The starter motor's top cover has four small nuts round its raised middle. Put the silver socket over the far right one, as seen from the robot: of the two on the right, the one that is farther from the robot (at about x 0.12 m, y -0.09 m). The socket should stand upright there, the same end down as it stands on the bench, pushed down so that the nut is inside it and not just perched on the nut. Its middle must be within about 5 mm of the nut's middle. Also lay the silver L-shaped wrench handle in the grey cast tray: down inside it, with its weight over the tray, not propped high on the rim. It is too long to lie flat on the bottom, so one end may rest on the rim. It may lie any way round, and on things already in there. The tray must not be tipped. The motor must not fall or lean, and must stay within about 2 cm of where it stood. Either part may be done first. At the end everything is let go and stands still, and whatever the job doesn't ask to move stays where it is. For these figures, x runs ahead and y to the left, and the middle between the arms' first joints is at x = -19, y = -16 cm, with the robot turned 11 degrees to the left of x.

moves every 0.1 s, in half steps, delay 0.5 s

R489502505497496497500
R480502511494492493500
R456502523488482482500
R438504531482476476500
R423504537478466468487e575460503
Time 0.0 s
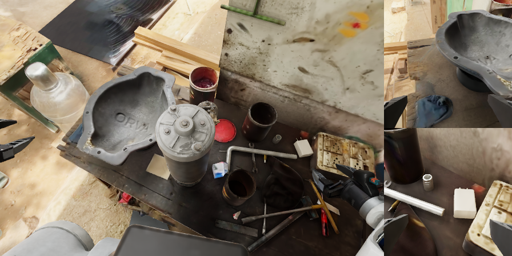C562 R606667303483558579598501520080e566654199 L380633322552556565578500438080e383617214

R421504540477462464487e595450518
R428504534477458462480
R434500532481456463486
R439498529485454464481
R443498526488452466487
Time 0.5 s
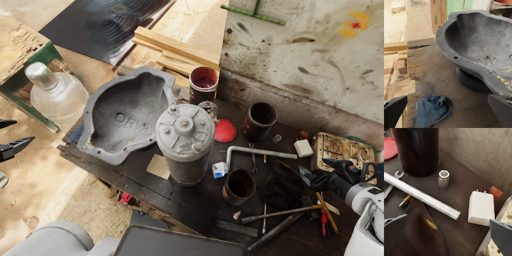C562 R595669308481569570594492534077e572651200 L380633322552556565578500438080e383617214

R443500528490452465491
R446502532492452467500e552444586
R446500533495456470500e536456588
R453496536497460472500
R457492535501468477500
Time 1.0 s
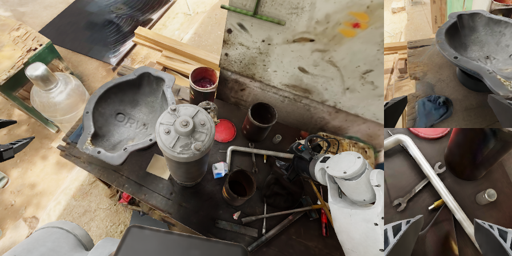C562 R575673315480586548569477569046e592639210 L380633322552556565578500438080e383617214

R457492535502474483500
R467496524500482490500e501484549
R478494518501488494500e506478535
R499490515503496495500
R504494507
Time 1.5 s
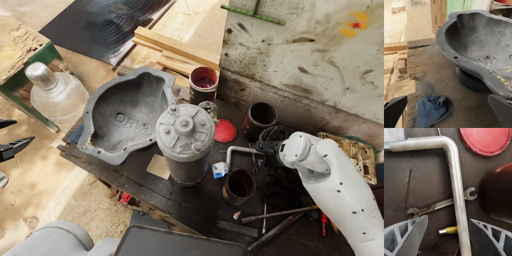C562 R560677320488594532529472591041e601629229 L380633322552556565578500438080e383617214

R504500501
R502500501
hold
hold
hold
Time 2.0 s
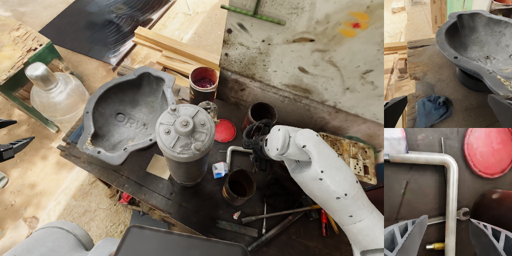C562 R554677324491595531516471594041e601627239 L380633322552556565578500438080e383617214

hold
R499512504500498500500
R498524511
R494554518500496500492
R492576525500494500492e483520514
R488576519496496501493e483520514 Le496482493
R492558518 Le496478491
R492536516
R491528506
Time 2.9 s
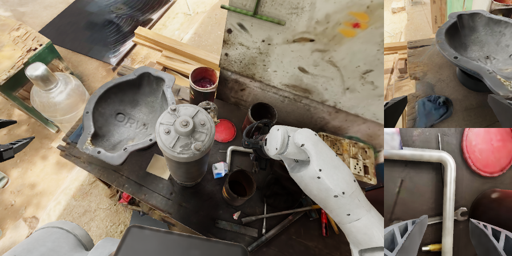C562 R554680326491594532515470594039e600628239 L380633322552556565578500438080e383617214

R494514501500498502469
R496506499500498500469
R498502499500500500483
R500500500500500500484
R500500500500500500484
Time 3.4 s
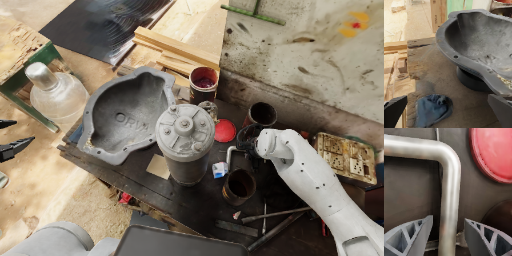C562 R553695331491595531513471595031e596633242 L379633322552556564578500438080e382615213

R508490498 L514496507500504498500
R516478496500502502490 L528492512499510496500
R519438495510512508490 L564486526498522490500
R518406498520522514490 L591480538497530486500
R508402498527532518490 L616474546499536486494
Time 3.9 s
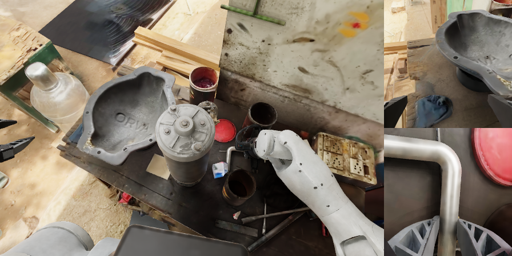C562 R553695331490595531512470595017e596633241 L380633322552556564578500438080e382615214

R501412494530538522490 L627472548498540484494
R489420490531536527490 L633474548498542484489e472460589
R487426491530534532490 L631476549499540486492
R483422490526528539490 L632482542499538488488
R481412490525522545490e438568441 L631482541499536488491
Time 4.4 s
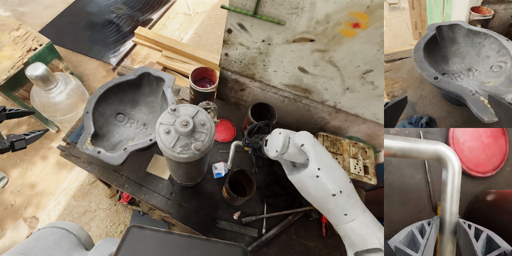C562 R555682330487590541526464589017e599631235 L395629328566552554566494425080e378612222

R489398496520508551490e443558460 L633484538501534487487
R489394498515492556490 L634486534503530485491
R496390509513480553490 L635490531504528483491
R497394515510474549490 L633496530504528481495
R484388528514472548490 L632496528503528479500
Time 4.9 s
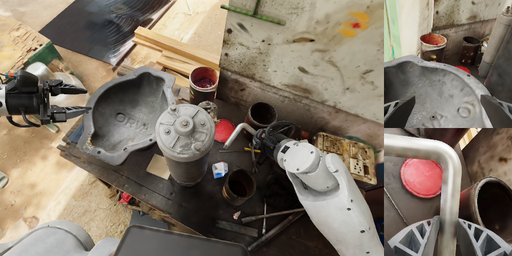C562 R554659330481571568563455564017e596636220 L429621340587541526534487407063e373601245

R471384542518474547490 L633496530503526477500
R438392558521482546490 L630494528504524474500
R416396570524492548490 L625494525504524474500
R401412567522500542490 L600496521501518479500
R400426565521508536490 L581498520502514483500
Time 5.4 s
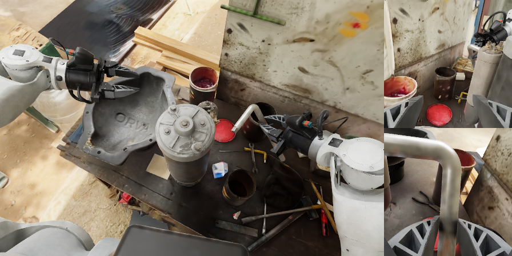C562 R550634331443546568569482571017e588645221 L465614349597523503505489401049e380585273

R411444550517510529490 L551498515501510487500e557504542
R424452537514508523490 L535500508500506492500e544494529
R450466524510506514490 L512506505
R466472514508504508490 L502502501
R485480506507502504490
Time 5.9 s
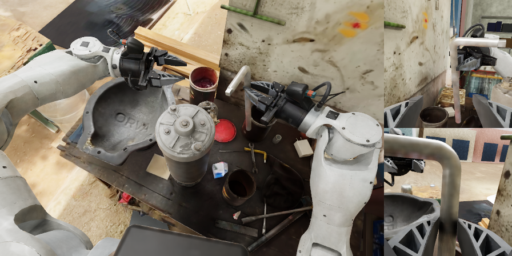C562 R533613347427511568568496573017e575652240 L495610356599501483483495402049e399583298

R493484498
R499488496
R499488496
R499488496
R499488496
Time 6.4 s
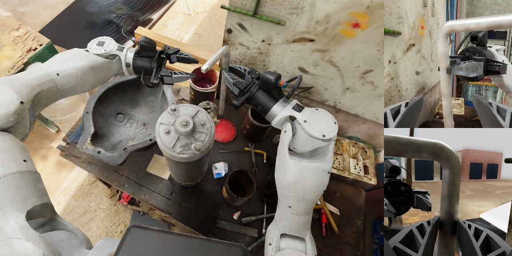C562 R520607355432497573573501568017e560657246 L501610357598496480479496402049e407583303

R500490498
R500494498
R500496498
hold
hold
hold
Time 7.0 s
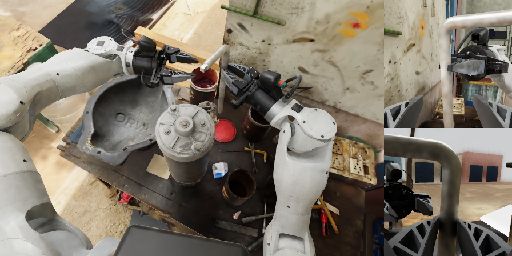C562 R520606355432495573573500568017e559657246 L501610357598496480479496402049e407583303

L514504499
L528506495
L562512485500502500494
L588516479500502500494
L590512474500502500493e546480520
L579504477e545476516
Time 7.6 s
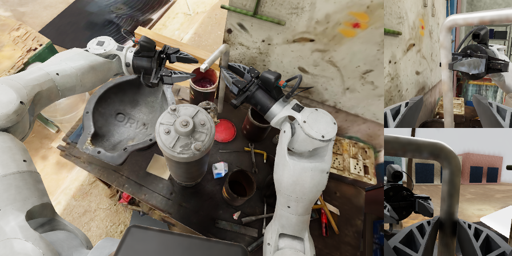C562 R520605355432495573573500568017e559657247 L501610357598496480480496402049e407583304

L554504483
L534500488
L515500494500500500460
L507500496500502500460
L504500499500500500474
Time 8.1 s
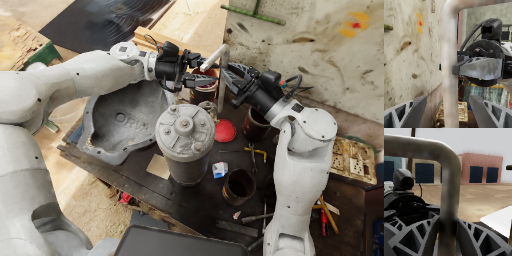C562 R520605355432495573573500568017e559657247 L518612354598495480480497402042e414581307

L504500499500500500484
L501500498500500500484
L501500498500500500484
R498500500498500500524
R498500500500500500524
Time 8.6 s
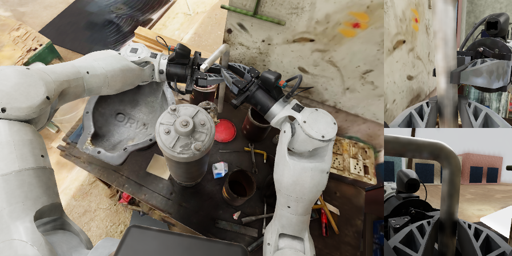C562 R520605355432494573573500568017e559657247 L524612353598496480480497402017e418580308

R500502502500500500518
R501508504 L502494501
R501508504 L502494501
R500504502 L500496502
hold
R510504491 L485498506501500504490
R520506481498500499500 L471498507503502505490
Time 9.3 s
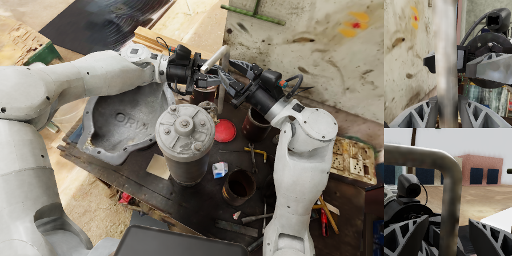C562 R519604355432494573573500569039e559657247 L524613352598496480479496402017e418580308

R549526466492502494500 L455498511513504520490
R570544457489502490500 L447502513521506534490e499440486
R589574460480504484500 L450494516527508545490e510424483
R597594466474502479500 L458496514531510550490
R602602471472502476500 L462494511531510550490
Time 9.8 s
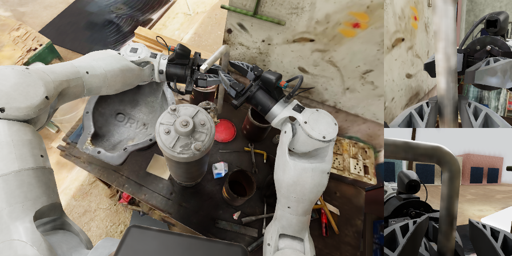C562 R520605354431494573573500569039e560657245 L523612353598497479479496402017e418578308

R602606478471504474500 L460498514529510551490
R602606478473504474505 L448508516529508553490
R602606478474504475505 L439516521529506553490
R598608479474504475500 L411536523529504551490
R594610481474504475500 L389556527529504551490e491472478
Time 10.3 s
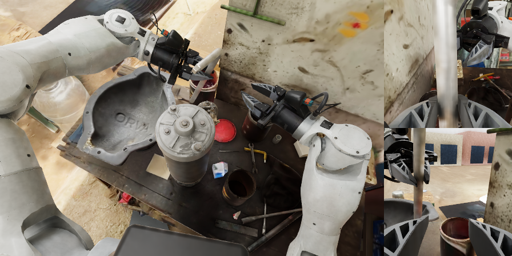C562 R539620344432513572573502568039e572655234 L511614355590536475471507405017e419565304

R589614485474504475500 L381570527531504550490e485478479
R585616488474504477500 L391570524532506546490
R576610490476504479500 L401568518532510548490
R571600495478504478500 L407566514530510548490
R555578499481504482500 L414562510530512548490
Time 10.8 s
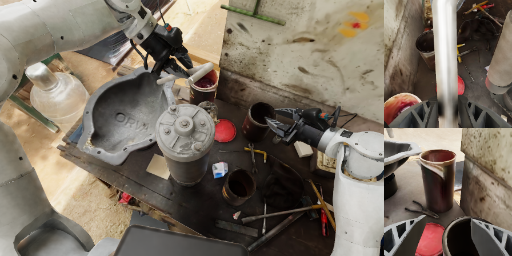C562 R565650339441546567576501565043e587646225 L491622360557581487457515411017e424550298

R546560501487504487500 L414562510532512548490
R532538503492502492500 L420564509532512548490e519486491
R521524503494502493500 L419566507533512550490e521496503
R511506504 L425572506530514546490
R507500502 L427580503527514545490
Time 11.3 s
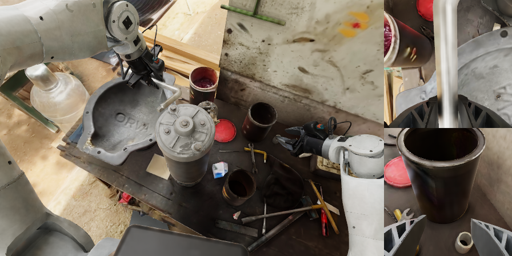C562 R582676337453567557578501563043e593641224 L469638365522597508444519419017e425545293

R504498501 L437578503521510536490
R504498501 L450576498515508529490
R502498501 L465558500511504518490
R502498501 L477544497505502511490
L486526501502502508490
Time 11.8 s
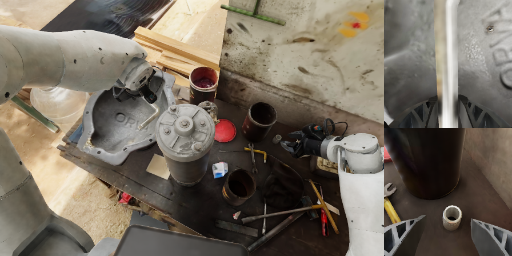C562 R587684337458573553579500562043e594639227 L450654369484591538428516433017e431542293

L490520502
L492514500e492512508
L491508498e489508505
L493508496
L493508496
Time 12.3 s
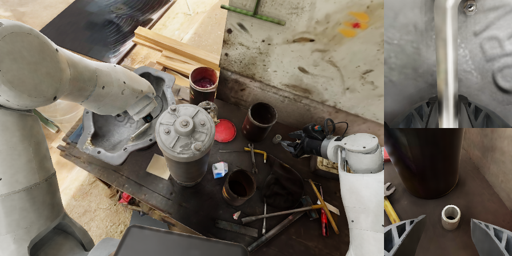C562 R587684337458573553579500562043e594639227 L442668370471583549423510438017e438549300

L493508496
L493508496
L493508496
L493508496
L493508496
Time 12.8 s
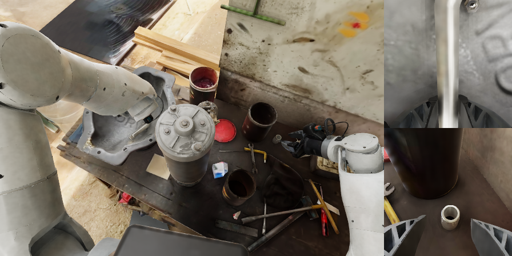C562 R588683337458573553579500562043e593640227 L442669370471582549422510438017e438551301

L493508496
L493508496
L493508496
L493508496
R497514505503502503500 L493508496
R494528510507506504500 L493508496
R486550518506508509493 L493508496
R477564522506506509493 L493508496
R477552522504504507500 L493508496
R479532517 L493508496
R490512511500500502463 L493508496500500500518
R495504503500500500463 L493508496500500500518
R498500500500500500477 L491506496499500502514
R496500501500500502477 L492502500
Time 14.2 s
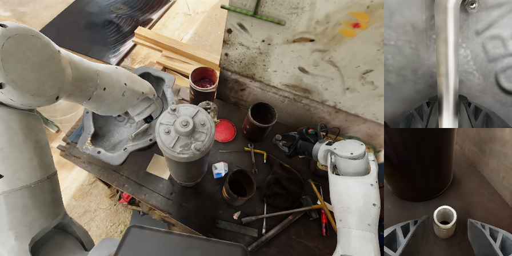C562 R586693341459569559581499558037e589644228 L442669370471582549422510438017e438551301

R496502499500500502477 L496500501
R496502499
hold
R498486499 L503490495
R498470499 L506480490
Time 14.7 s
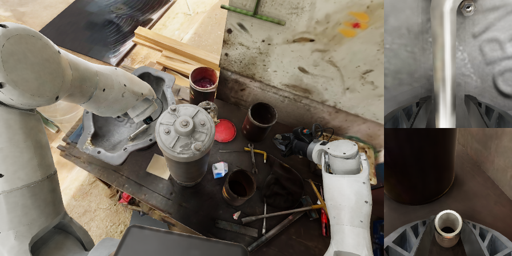C562 R584695343458568560582499558024e587645230 L441670370471582549422509438033e437551302

R496430493505494503490 L517456475
R492402485508488506490 L526438463
R489378482509488504490 L528434464
R483368479506490501490 L524442470
R466366477503488495490 L518458479
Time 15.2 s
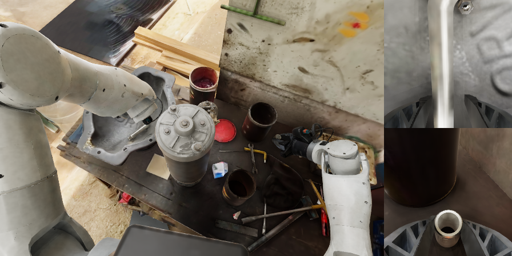C562 R584694343458568560582500558024e588645229 L441669369470582549422509438033e437550301

R455370476502486491490 L513474487
R440372473502480491490 L506488492e488496495
R431376471500476492490 L503496497e489500498
R422384467500472492490
R420384466502470493490
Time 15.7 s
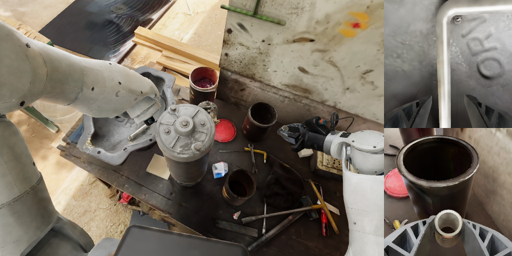C562 R579666339449563559576501565024e593639227 L445656361470582549422509438033e437541293

R413388465503466495490e535426541
R412390466503464495490e530420548
R417392464502466493490
R411388464503464497490
R401390464506464499490
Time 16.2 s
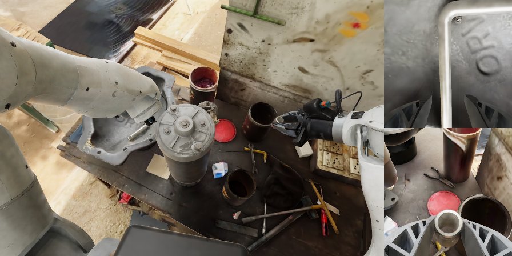C562 R560637330441566546561499579024e601629231 L446654360470582549422509438033e436539291

R397394465506464499490e494422578
R399400465504464499490e489416573
R409406471506470499490
R418426474506476499490
R427448478504480499490
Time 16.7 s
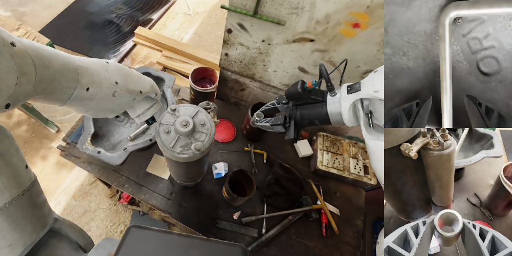C562 R536614319431568523533501594024e605614245 L447654360470582549422509438033e436539291

R454470490502490500490
R475482498
R492492502
R498496500
hold
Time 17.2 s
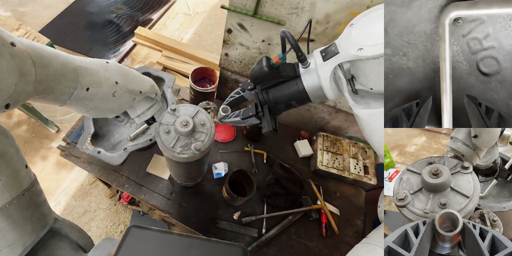C562 R513594310427568504506501600024e601598262 L447654360470582549422509438033e436539291

hold
hold
R492500502
R484500502
R480502501
